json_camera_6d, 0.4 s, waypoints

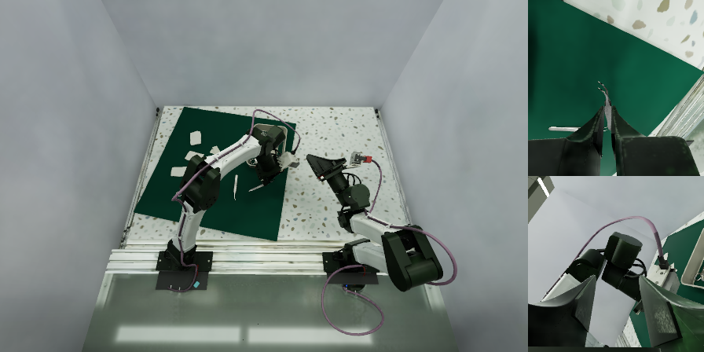R 157 -61 833, -49 -86 13, 16 6 99, 54. L 6 27 990, 27 57 78, 26 73 -63, 8. Camera 962, 0 -49 -87
{"right": {"position": [0.157, -0.061, 0.833], "rotation": [0.860, -0.499, -0.110, 0.160, 0.058, 0.985], "gripper": 0.054}, "left": {"position": [0.006, 0.027, 0.990], "rotation": [0.926, -0.373, -0.051, 0.261, 0.732, -0.630], "gripper": 0.008}}

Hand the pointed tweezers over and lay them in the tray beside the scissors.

{"right": {"position": [0.129, -0.046, 0.829], "rotation": [0.846, -0.523, 0.109, -0.012, 0.187, 0.982], "gripper": 0.054}, "left": {"position": [0.013, -0.012, 0.915], "rotation": [0.725, -0.686, -0.056, 0.416, 0.501, -0.759], "gripper": 0.000}}
